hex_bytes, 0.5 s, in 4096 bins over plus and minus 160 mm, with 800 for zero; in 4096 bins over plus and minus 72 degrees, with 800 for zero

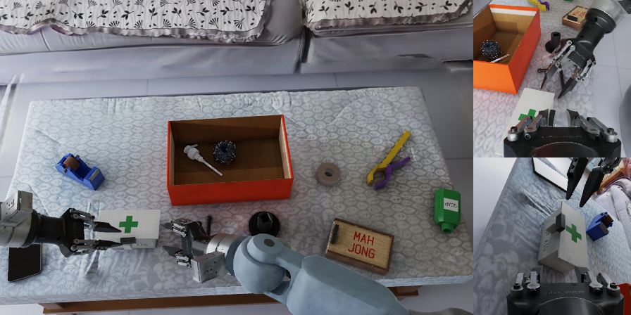R -161 912 353, -69 60 41, -10 -63 77, 50. L -248 845 324, 69 70 17, 23 0 -97, 28. Camera 967, 0 85 52, 100 0 0

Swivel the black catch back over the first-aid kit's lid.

8007F580480080080084681C7F57F7806806801BBF
